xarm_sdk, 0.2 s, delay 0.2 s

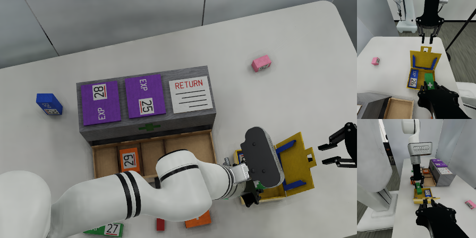R 288 -291 158, 5 75 -66, 100 -7 0, 21. L 272 -150 87, 4 -50 -87, -100 -5 -1, 28. Camera 164 37 900, 33 -7 -94, -22 -98 0
right.set_servo_cartesian([287.9, -290.5, 158.0, -179.7, -49.0, 86.0])
right.set_gripper_position(287)
left.set_servo_cartesian([272.1, -149.7, 86.8, -179.4, -29.8, -87.1])
left.set_gripper_position(377)

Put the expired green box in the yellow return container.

right.set_servo_cartesian([287.9, -290.5, 157.9, -179.7, -48.9, 86.0])
right.set_gripper_position(294)
left.set_servo_cartesian([269.7, -162.7, 82.2, -180.0, -29.8, -91.3])
left.set_gripper_position(301)
